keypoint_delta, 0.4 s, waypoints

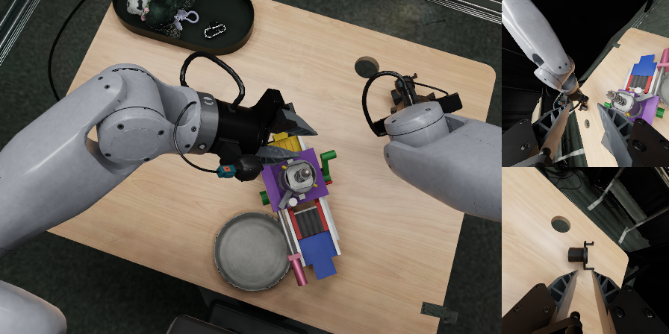R 297 863 376, 27 78 57, 88 -44 19, 20. L 70 682 244, 84 53 6, -46 78 -43, 43. Camera 937, 0 96 29, 100 0 0

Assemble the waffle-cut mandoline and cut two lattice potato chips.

R500502500502498500495503498 L500479538506497503510480482
